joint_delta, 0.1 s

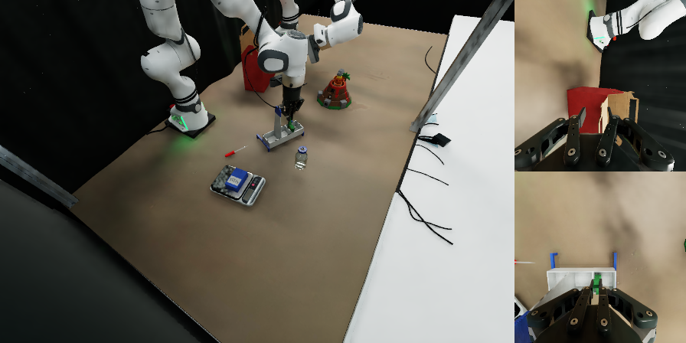R joints -8 11 30 -138 -9 147 -125, 462 -345 104, 0 0 -100, 46 89 0, 13. L joints -23 56 -37 -68 -27 86 28, 282 -68 240, -89 -20 -42, -41 -10 91, 50. Camera 811 -1087 771, -37 48 -80, 84 54 -6

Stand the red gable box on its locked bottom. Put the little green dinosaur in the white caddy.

R503512494499484512512487 L525434517420499579488525
